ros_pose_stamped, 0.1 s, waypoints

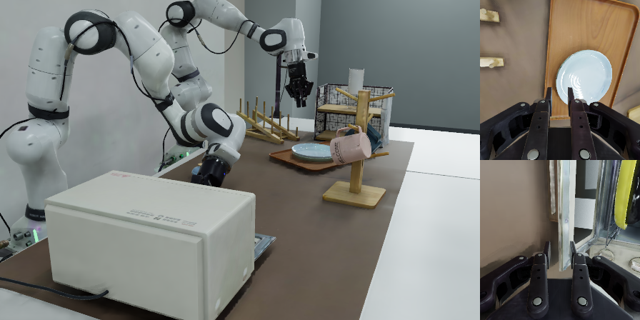R 440 -357 36, 1 -83 -56, -2 -56 83, 29. L 486 478 195, 20 -12 -97, 90 -37 23, 23. Camera 999 -1325 537, -38 87 -30, 92 40 0
right_pose: {position: {x: 0.4401, y: -0.3569, z: 0.0363}, orientation: {x: 0.882, y: -0.007, z: 0.007, w: 0.471}}
right_gripper: {position: 0.0293}
left_pose: {position: {x: 0.4861, y: 0.4775, z: 0.1948}, orientation: {x: 0.826, y: 0.552, z: 0.048, w: 0.106}}
left_gripper: {position: 0.0226}

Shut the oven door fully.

right_pose: {position: {x: 0.4369, y: -0.3673, z: 0.0284}, orientation: {x: 0.880, y: -0.006, z: -0.001, w: 0.475}}
right_gripper: {position: 0.0292}
left_pose: {position: {x: 0.4727, y: 0.4869, z: 0.2053}, orientation: {x: 0.807, y: 0.585, z: 0.049, w: 0.071}}
left_gripper: {position: 0.0219}
